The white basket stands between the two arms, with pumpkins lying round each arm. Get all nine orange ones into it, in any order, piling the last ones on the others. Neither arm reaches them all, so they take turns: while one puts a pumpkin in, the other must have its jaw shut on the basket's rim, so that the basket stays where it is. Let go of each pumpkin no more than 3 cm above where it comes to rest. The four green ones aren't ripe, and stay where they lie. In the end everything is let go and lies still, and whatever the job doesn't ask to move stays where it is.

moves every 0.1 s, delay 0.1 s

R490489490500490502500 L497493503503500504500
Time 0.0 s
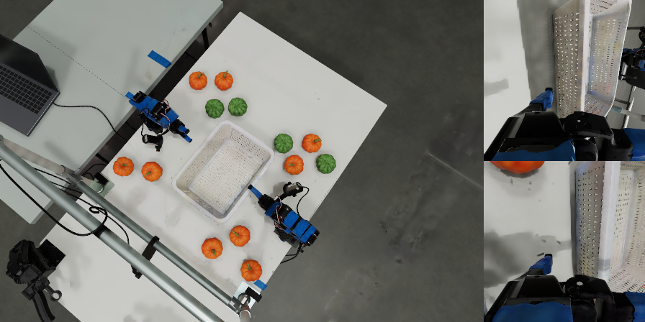C575 R516807293456583535562556446111 L456798345562561451452579538111

R481479481500482503500 L494488506506499509500
R476475462495471499500 L495481506510499514500
R476475448491465494500 L497476505513498517500
R491488444490467483491 L504477500514498519492
R507501447492473473491 L509480495513498518492
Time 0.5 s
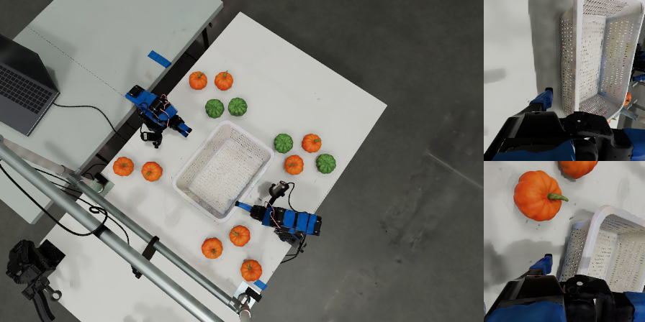C575 R508797274454589503586546476109 L455788347546582465435557550109

R515505457497479471487 L512488492512499517460
R519505467502483473492 L515494491511499515462
R509515480503491484495 L514500492510499514460
R498525490502497493500 L512502492508499511473
R498518497501500497500 L511512493506499508484
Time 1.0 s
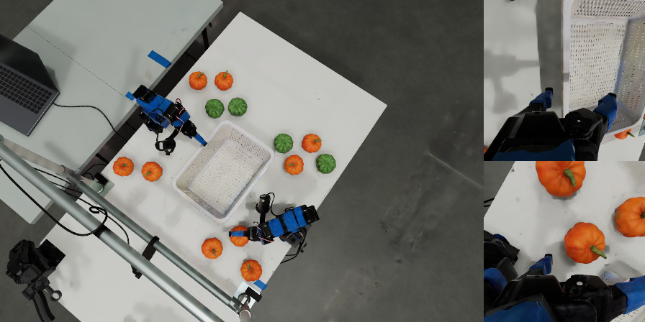C575 R512801259487599495599513498097 L462784343523596483424529558053

R501507500 L510522494504499506494
L505516497503499504500
L500506500
L499502501
hold
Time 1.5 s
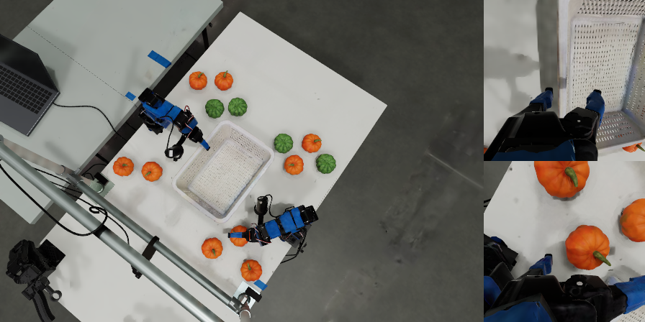C575 R512803259489599496599511499097 L464789341518598487422522559047

hold
hold
hold
hold
hold
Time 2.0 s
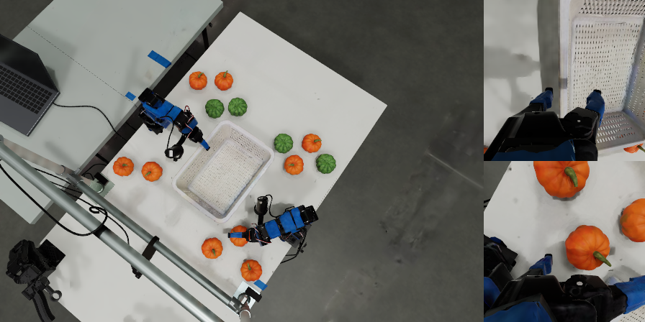C575 R512803259489599496599511498097 L464790341517598488422521559047

hold
R496511501500502500500 L503507498
R492523502500504500500 L505515496
R493528502501504498500 L505519496500500501494
R493528502501503497500 L504518497501500501494
R493523502501503498495 L503513498501500501487
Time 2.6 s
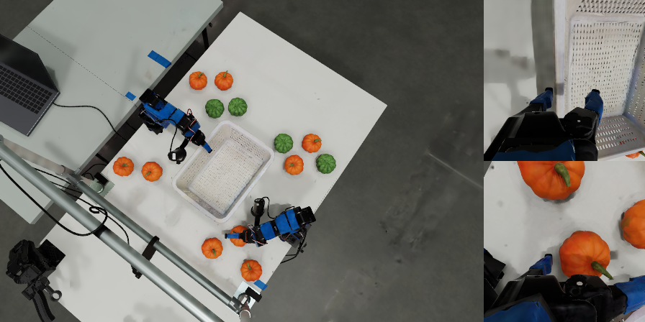C575 R508813258487599495599513496097 L466796340518598487422522559042

R493518503501503498495 L502510498500500500490
R495509503501503498460 L502505498500500500462
R496503502500502499460 L502501498500500501467
R497501501500501500460 L501500499500500501480
R499501501500501500460 L501500499500500500487
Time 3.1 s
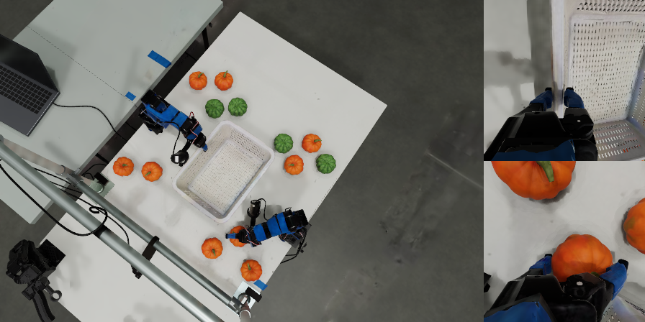C575 R506818258488599496599511494072 L467799339517598487422522559014

R501488502500501499460 L501500499500500500487
R502475502500502498460 L500500500500500500487
R483458497498494509490
R461446490496487521490
R449444496497490525490
